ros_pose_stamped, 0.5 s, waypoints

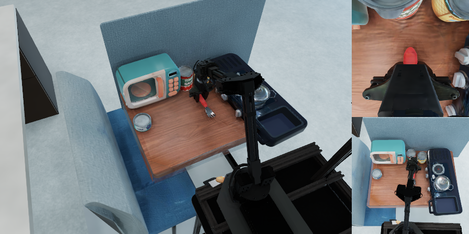R 401 -22 30, 2 -1 -100, 9 -100 1, 22. Camera -198 291 752, 58 -20 -78, -34 -94 0
pose: {position: {x: 0.4007, y: -0.0217, z: 0.0300}, orientation: {x: 0.999, y: 0.044, z: 0.008, w: 0.003}}
gripper: {position: 0.0223}

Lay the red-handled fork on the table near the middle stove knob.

pose: {position: {x: 0.4043, y: -0.0387, z: 0.0105}, orientation: {x: 0.999, y: 0.042, z: 0.000, w: -0.003}}
gripper: {position: 0.0000}
